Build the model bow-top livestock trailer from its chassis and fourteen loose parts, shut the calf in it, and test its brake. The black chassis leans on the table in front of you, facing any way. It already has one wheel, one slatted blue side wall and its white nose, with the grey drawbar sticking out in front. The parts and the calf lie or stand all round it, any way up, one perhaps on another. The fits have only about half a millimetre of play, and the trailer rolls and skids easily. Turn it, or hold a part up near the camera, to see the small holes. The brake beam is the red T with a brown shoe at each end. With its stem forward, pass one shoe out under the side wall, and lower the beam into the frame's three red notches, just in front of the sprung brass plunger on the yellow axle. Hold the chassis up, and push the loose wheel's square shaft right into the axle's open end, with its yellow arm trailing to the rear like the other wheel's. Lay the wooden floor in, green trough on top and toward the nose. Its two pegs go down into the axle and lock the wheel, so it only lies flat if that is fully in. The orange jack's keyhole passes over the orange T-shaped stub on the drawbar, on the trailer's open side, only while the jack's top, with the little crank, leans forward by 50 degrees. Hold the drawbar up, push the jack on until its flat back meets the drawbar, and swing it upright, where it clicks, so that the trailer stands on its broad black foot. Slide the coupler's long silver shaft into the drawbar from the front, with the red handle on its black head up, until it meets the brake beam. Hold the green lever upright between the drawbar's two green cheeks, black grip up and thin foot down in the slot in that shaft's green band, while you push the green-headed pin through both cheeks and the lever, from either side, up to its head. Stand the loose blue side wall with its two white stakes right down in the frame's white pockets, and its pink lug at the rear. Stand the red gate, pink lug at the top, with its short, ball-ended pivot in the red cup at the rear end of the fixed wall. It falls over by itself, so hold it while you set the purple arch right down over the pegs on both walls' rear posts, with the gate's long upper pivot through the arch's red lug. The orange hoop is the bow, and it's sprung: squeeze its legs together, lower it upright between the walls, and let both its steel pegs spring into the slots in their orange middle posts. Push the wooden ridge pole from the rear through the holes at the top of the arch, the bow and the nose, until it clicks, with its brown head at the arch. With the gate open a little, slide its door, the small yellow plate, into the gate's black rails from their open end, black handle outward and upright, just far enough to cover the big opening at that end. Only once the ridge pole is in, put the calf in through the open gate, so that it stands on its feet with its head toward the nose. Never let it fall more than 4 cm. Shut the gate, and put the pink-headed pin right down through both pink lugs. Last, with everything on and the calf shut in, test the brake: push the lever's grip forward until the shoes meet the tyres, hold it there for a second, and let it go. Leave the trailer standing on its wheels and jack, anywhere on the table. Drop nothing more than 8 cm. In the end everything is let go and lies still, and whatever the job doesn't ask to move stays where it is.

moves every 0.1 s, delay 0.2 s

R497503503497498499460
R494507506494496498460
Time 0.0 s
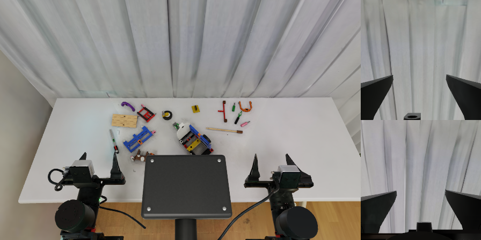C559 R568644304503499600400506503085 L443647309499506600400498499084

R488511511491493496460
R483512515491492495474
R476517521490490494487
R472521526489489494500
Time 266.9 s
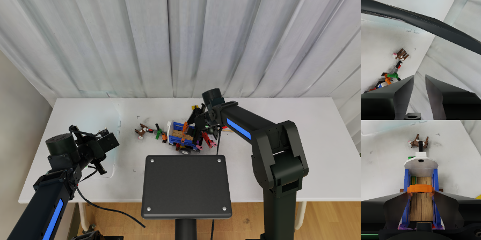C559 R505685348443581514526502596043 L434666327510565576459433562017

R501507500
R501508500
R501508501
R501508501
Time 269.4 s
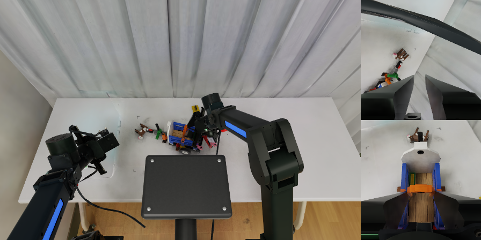C559 R506691348443581514527502596043 L434666327510565576459433562017

R500500500
R500500501500500500496
R501500501500500499488
R501500500500500499492
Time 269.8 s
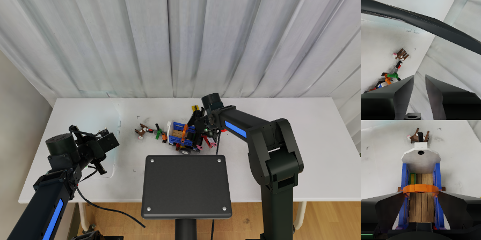C559 R506691348443581514526502596054 L434666327510565576459433562017

hold
hold
hold
R499499500500500500506
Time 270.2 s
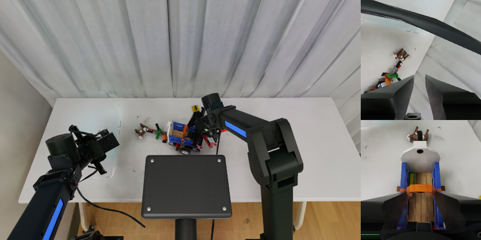C559 R506691348443581514527502596045 L434666327510565576459433562017

R499499500500500500506
hold
hold
hold
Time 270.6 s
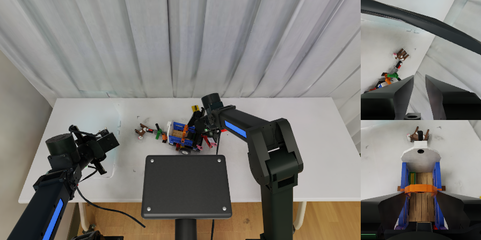C559 R506691348443581514527502596051 L434666327510565576459433562017

hold
R500499501501500500505
R500500501500500500505
hold
hold
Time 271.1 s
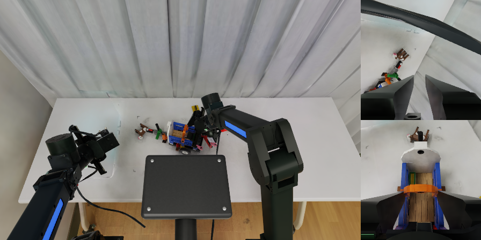C559 R506691348443581514527502596055 L434666327510565576459433562017

hold
hold
R500501499500500501505
R500500499500500501505
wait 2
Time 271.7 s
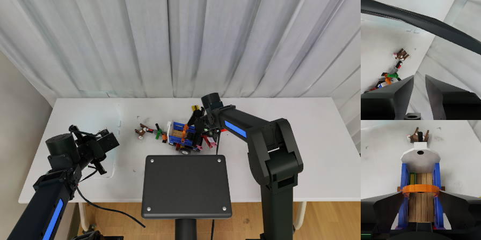C559 R506691348443581514526502596060 L434666327510565576459433562017

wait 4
R504495499
R507491498
R510487497
R511487495
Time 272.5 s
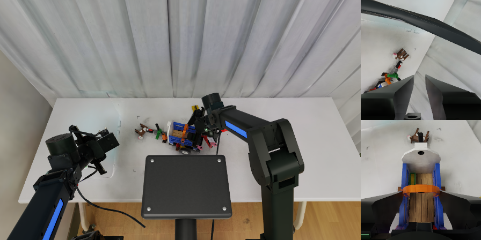C559 R506689348443581515527501596061 L434666327510565576459433562017

R511483496499500498469
R511479498499500496469
R520475501500500493481
R530474503500501491500
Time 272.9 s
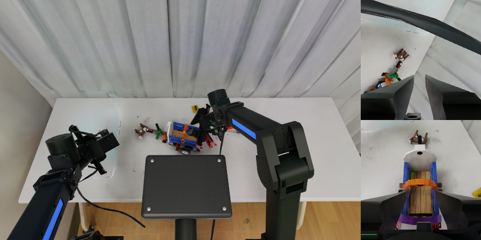C559 R510683347443581515527501596041 L434666327510564576459433562017

R548481505499501488500
R560489506498500487500
R567503506497499487500
R568513505496499487500
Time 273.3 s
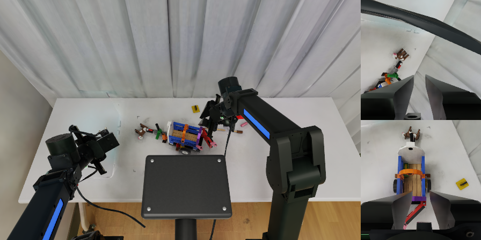C559 R522673350451586517528497596030 L434666327510564576459433562017

R565525505495498488500
R562530506495497489500
R556538505495496490500
R552543504495496491500
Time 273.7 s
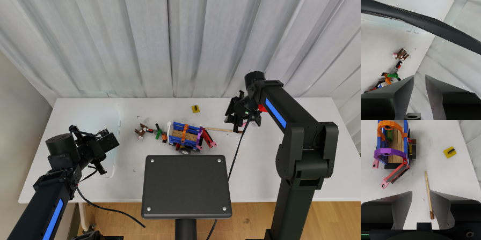C559 R547678355464592514527496596030 L434666327510564576459433562017

R540542503495497492500
R531538502496497493500
R520530502497497495500
R514526502498498496500
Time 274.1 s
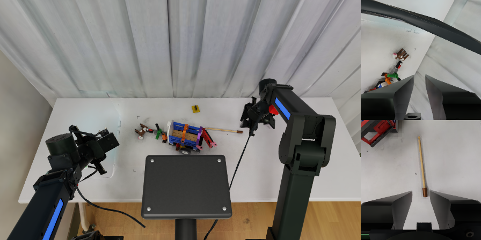C559 R565694358473596508524499597030 L434666327510564576459433562017

R509520501498499496500
R507517501498499497500
R505509501
R503505499
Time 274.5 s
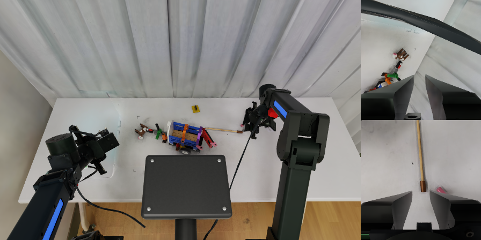C559 R569702359476597505522500597030 L434666327510564576459433562017

R503502499
R503502499
R502501499
R502502498
R502502498
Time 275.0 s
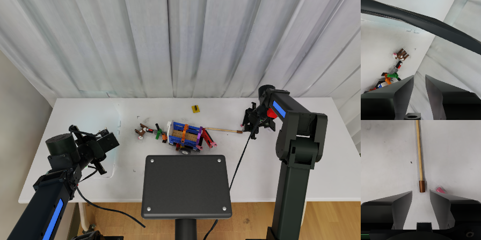C559 R570704359476597505522500598030 L434666327510564576459433562017

R501501498
hold
hold
hold
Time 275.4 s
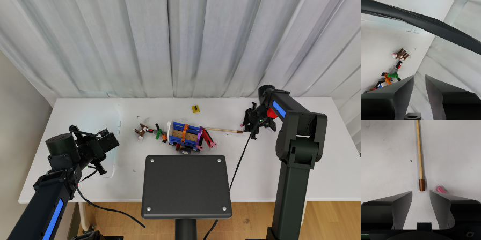C559 R570704359477597505522501598030 L434666327510564576459433562017

hold
R500507501500498500500
R499514503500497499500
R499512503
R499510504501498500500
R499509505502497500500
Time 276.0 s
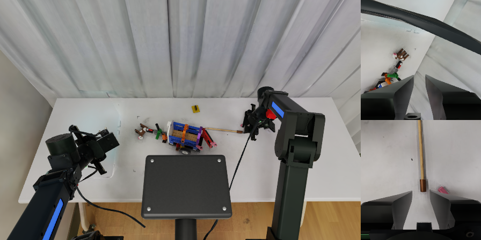C559 R570707359478597503520502598030 L434666327510564576459433562017

R498510504501497500500
R498506503
R497505503
R497506503
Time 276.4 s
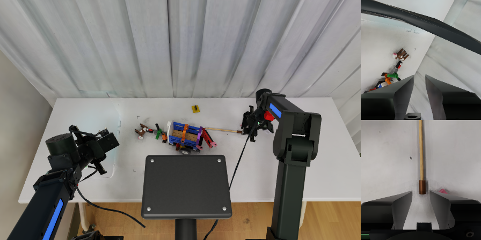C559 R570711359478597502517502598030 L434666327510564576459433562017

R497507503
R497506503
R497506503
R498504502501500500470
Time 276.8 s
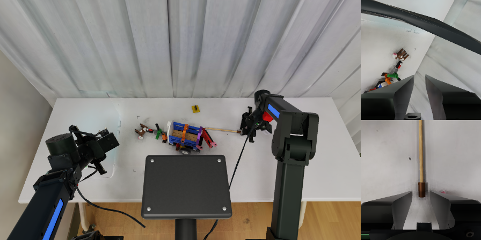C559 R570713360478598502517502599030 L434666327510564576459433562017

R498501502501500500470
R499501501501500500484
R499502501501500500489
R499501501501500500489
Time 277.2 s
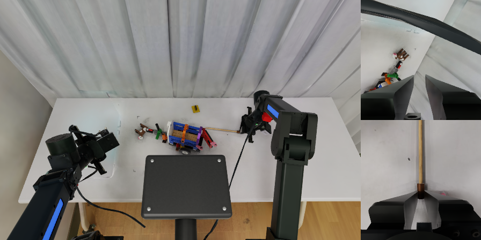C559 R569714360478597503516501599011 L434666327510564576459433562017

R498502501500500500489
R499501501
hold
hold
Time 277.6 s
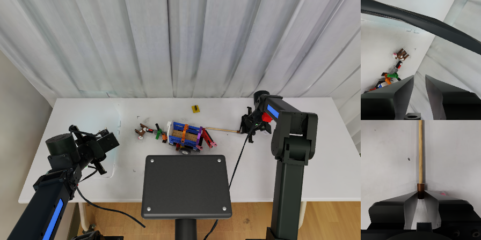C559 R569714360478597503516501599011 L434666327510564576459433562017

hold
R499495500 L503498500497498497505
R499489500 L506496501495497493505
R500480498 L513497503491494489500
R501471498 L520500503488493487500
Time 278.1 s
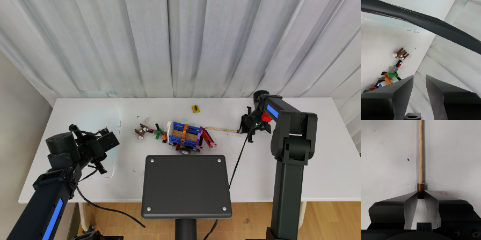C559 R569714360478597503516501599011 L435665327510565575457435563020

R505466488501502500490 L535503507483488483500
R508466476501503501490 L546505510479484481500
R512461466501504501490 L557511513477480482500
R513456463501504501490 L561516514476478484500
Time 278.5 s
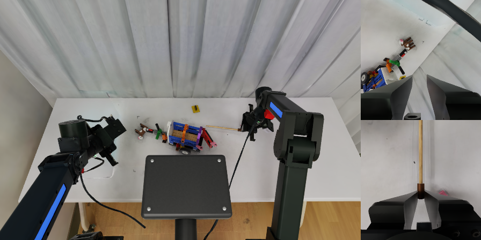C559 R569705357478597503517501599011 L446664331516574566441454567022

R512454462502504501490 L562521515476477487500
R511455462501503502490 L560523515477476491500
R508463467500503502490 L551524512480477495500
R506470473 L543524509483478497500
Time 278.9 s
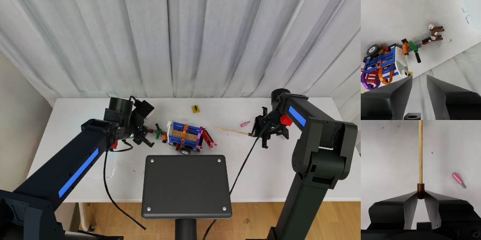C559 R574690343478597505523500597011 L471669339519586547421485559022

R504478479500502501490 L529522507486481500500
R503481483 L522520505489484501500
R502488490 L512517502491487502500
R501493496 L508516501493489503500
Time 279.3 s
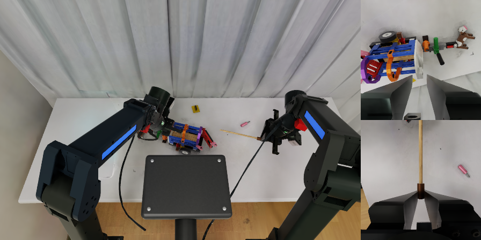C559 R577680333477597506527500596012 L487676344514594533408500540022

R500496498 L502511500496493503500
R500496498 L498507499498497502500
R500496498 L497503499
R500496498 L497503500
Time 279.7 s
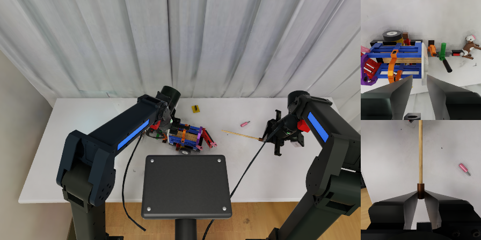C559 R578678332477597506527500596012 L491680345510596527404501530022

R500497499 L497503500
R500498500 L497503499
L497503500
L498502500
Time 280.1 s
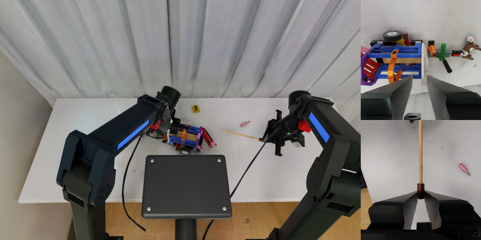C559 R578678332477597506527500596012 L491680345510596527404501529022

L498501500
hold
hold
hold
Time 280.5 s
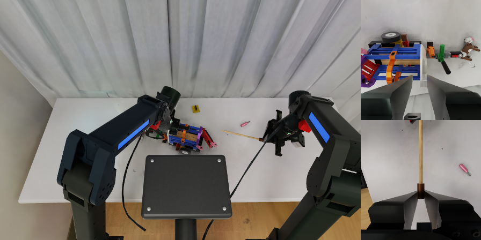C559 R578678332476597506527500596012 L490681345508596527404500529022

hold
L501507501
L501514503
L501512503
L501511503
L501510503
L501511503
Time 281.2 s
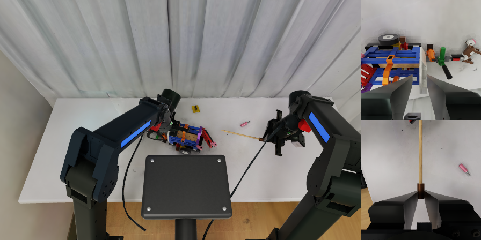C559 R578677332476597506527500596012 L490685346508596526404500529022

L501507502
L501506503
L501507503
L501508503
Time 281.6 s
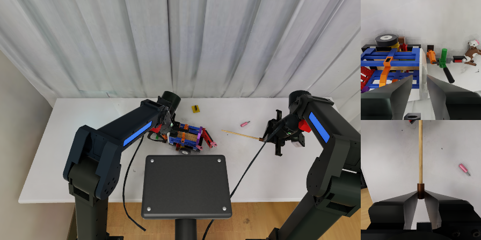C559 R578677332476597506527500596012 L490688346508596526404500529022

L501507502
L501506502
L501504502501500500478
L501502501500500500478
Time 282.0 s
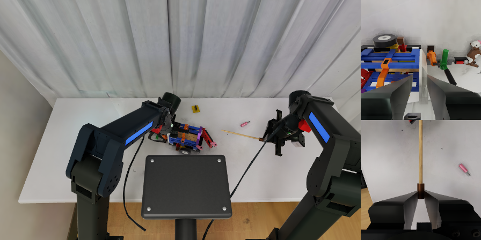C559 R578677332476597506527500596012 L491691347508596526404500529022

L501501501500500500491
hold
hold
hold
